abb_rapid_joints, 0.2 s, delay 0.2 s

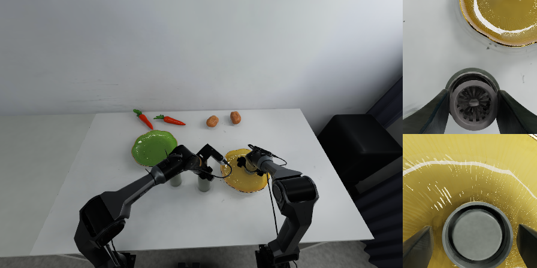R joints 8 106 -59 -24 33 57, 377 -296 23, 29 -18 -94, -52 -86 1, 77. L joints -48 104 -94 -1 58 1, 296 -51 178, 28 -31 -91, -76 -65 -1, 41. Camera -69 -17 854, 64 -3 -77, -5 -100 0
T_ROB_R: MoveAbsJ [7.7,105.7,-58.7,-23.6,33.2,56.8], vmax, fine, tool0;
T_ROB_R: g_MoveTo 77.1;
T_ROB_L: MoveAbsJ [-47.8,103.6,-93.5,-1.0,58.0,1.2], vmax, fine, tool0;
T_ROB_L: g_MoveTo 41.2;

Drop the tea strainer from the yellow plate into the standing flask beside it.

T_ROB_R: g_MoveTo 77.4;
T_ROB_L: MoveAbsJ [-47.6,103.7,-93.6,-1.2,57.3,0.9], vmax, fine, tool0;
T_ROB_L: g_MoveTo 36.4;
